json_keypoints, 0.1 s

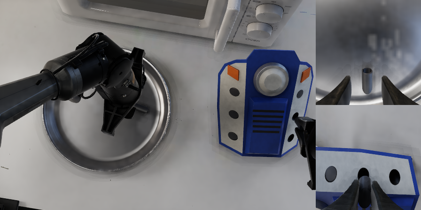R 266 -261 108, 51 24 -83, -84 -9 -54, 13. L 270 57 42, -3 -13 -99, 99 -17 -1, 33. Camera 83 -32 893, 22 4 -98, 18 -98 0
{"right": {"points": [205.5, -290.1, 206.9, 280.3, -259.9, 116.5, 252.6, -262.9, 98.7]}, "left": {"points": [273.2, 72.1, 160.7, 295.9, 52.3, 41.5, 243.2, 61.2, 42.0]}}

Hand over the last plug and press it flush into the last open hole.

{"right": {"points": [209.2, -289.3, 202.1, 282.0, -259.4, 110.5, 258.9, -261.8, 95.5]}, "left": {"points": [273.5, 71.4, 154.9, 296.3, 51.1, 35.8, 243.2, 60.2, 36.2]}}
